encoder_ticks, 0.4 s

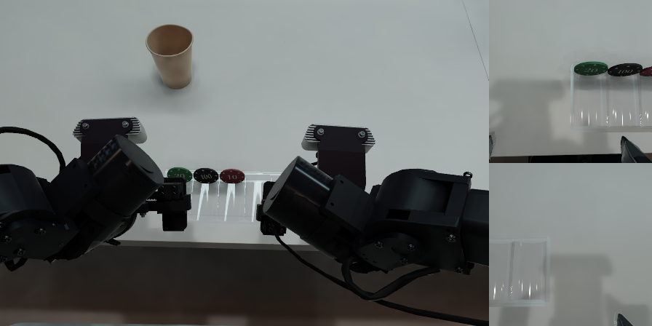R joints 64 76 48 -41 31 60, 205 -91 90, 57 5 -82, -2 -100 -8, 88. L joints -54 62 39 -39 -26 -48, 210 145 92, 56 -8 -82, -1 -100 9, 87. Camera -38 2 608, 50 1 -86, 2 -100 0
2780,2915,2597,1581,2406,2735,88,1429,2750,2491,1604,1748,1501,87

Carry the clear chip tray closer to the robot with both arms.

done
